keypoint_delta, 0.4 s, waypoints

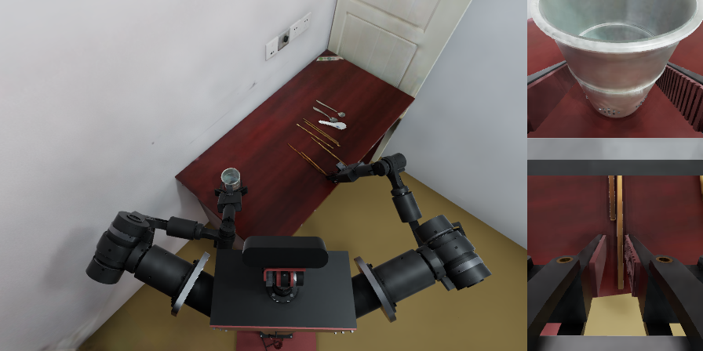R 288 1259 682, -32 86 39, 77 0 64, 19. L -178 1244 642, -6 57 82, 100 0 8, 79. Camera 1293, -2 88 48, 100 2 0

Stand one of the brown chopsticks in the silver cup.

R502501501500500499507499504 L500500500456500497545499504
